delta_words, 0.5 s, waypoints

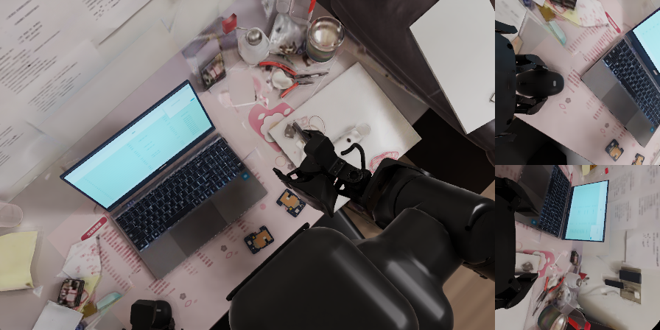R 88 1053 227, -66 56 50, 61 2 79, 105. L -219 1174 -179, 4 94 35, 99 0 -11, 57. Camera 1205, 0 98 18, 100 0 0

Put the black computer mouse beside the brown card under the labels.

L right 1 down 7 tipaway 0 open 25
